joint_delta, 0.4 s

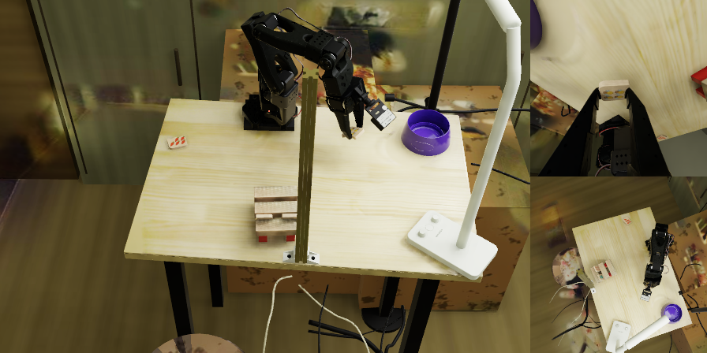R joints -60 -32 37 64 -99, 97 153 81, 17 29 -94, 75 -66 -7, 23. Camera 1051 28 991, -67 -2 -74, -3 100 -1

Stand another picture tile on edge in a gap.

R717304714251549495
